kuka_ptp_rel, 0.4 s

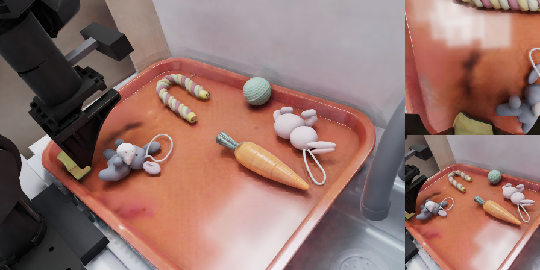R joints 29 70 29 -44 5 33, 116 74 24, 12 -3 -99, -8 -100 2, 46. Camera 45 -373 347, 41 63 -66, 69 -69 -24

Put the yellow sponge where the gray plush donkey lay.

PTP_REL {A1 -2.29, A2 -2.91, A3 12.40, A4 -14.60, A5 -0.19, A6 -0.35}
GRIP(18.0)
